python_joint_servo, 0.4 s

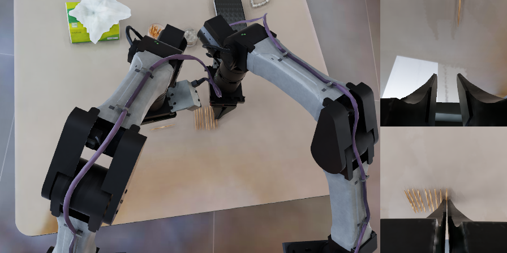R joints 31 135 111 -67 0 32, 349 -45 13, -2 -1 -100, -2 -100 1, 1. L joints -25 110 83 -63 0 53, 315 165 56, -1 0 -100, -98 -21 1, 28. Camera 0 203 859, 34 -19 -92, -7 -98 18
right.servo_j([0.547, 2.354, 1.937, -1.170, 0.000, 0.566])
right.gripper.move(0.001)
left.servo_j([-0.430, 1.927, 1.441, -1.091, 0.001, 0.923])
left.gripper.move(0.028)

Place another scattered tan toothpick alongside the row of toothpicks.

right.servo_j([0.553, 2.342, 1.945, -1.183, 0.005, 0.559])
right.gripper.move(0.000)
